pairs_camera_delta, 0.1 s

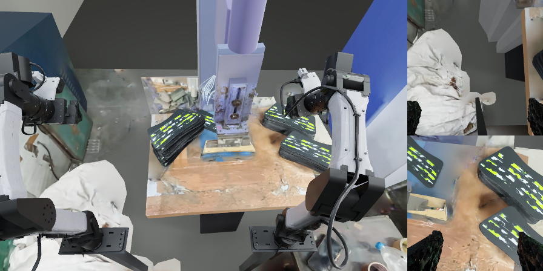R 300 -84 779, -14 10 99, 98 -16 15, 67. L -409 -51 706, -1 13 99, 100 -3 2, 94. Camera 853, 0 -57 -82

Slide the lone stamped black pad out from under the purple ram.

R: position x=-15 y=-23 z=+33 rotation rx=+4.7 ry=-7.5 rz=-7.5 grip=-8
